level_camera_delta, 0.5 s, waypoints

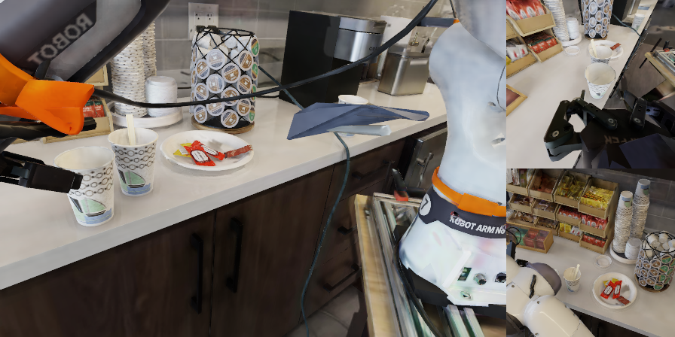R -259 253 418, 25 57 78, 95 1 -31, 88. Camera 369, 4 46 89, 100 -9 0

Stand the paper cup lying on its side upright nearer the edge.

R496510497500500499501
